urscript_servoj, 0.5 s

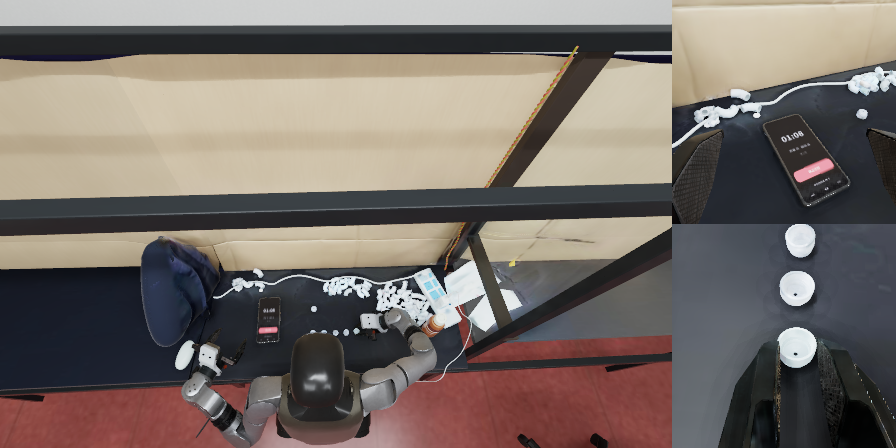R joints -47 -59 77 30 40 -31 56, 222 -125 13, -8 76 -65, 99 11 0, 18. L joints 15 17 73 -37 -21 44 -83, 168 273 184, 89 -38 -23, -39 -92 4, 82. Camera -81 -13 1233, 53 -3 -85, -1 -100 2
servoj([-0.8202, -1.0352, 1.3480, 0.5316, 0.7047, -0.5383, 0.9769]) # right
rq_move(198) # right
servoj([0.2639, 0.3047, 1.2682, -0.6543, -0.3748, 0.7675, -1.4473]) # left
rq_move(0) # left

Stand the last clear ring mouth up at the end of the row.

servoj([-0.8175, -1.0461, 1.3454, 0.5108, 0.7113, -0.5214, 0.9738]) # right
rq_move(140) # right
